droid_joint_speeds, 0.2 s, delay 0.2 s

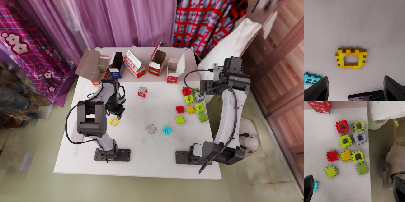R joints -12 78 98 -84 -5 -11, 278 -272 294, 44 1 -90, 2 -100 0, 98. L joints -1 96 63 -73 -4 18, 216 240 62, -28 7 -96, -32 -95 2, 69. Camera -140 3 944, 47 1 -88, 4 -100 0

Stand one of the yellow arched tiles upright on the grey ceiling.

[0.00, 0.00, 0.00, 0.00, 0.00, 0.00, 0.00, 0.02, 0.02, -0.12, 0.14, 0.00, 0.02, 0.29]
